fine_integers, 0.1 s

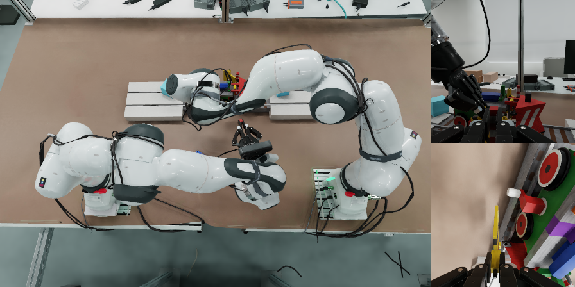R 323 -1 152, 24 -52 -82, 96 27 11, 12. L 208 -69 203, 96 27 -2, 27 -96 -2, 11. Camera -248 14 1157, 36 2 -93, 1 -100 -2
32315,-66,15212,15900,20207,-3652,1247,20831,-6876,20261,-20918,-2693,-20390,1079

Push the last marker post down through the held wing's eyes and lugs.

32662,-306,15132,15899,20205,-3650,31,20774,-6910,20176,-20961,-2685,-20393,3
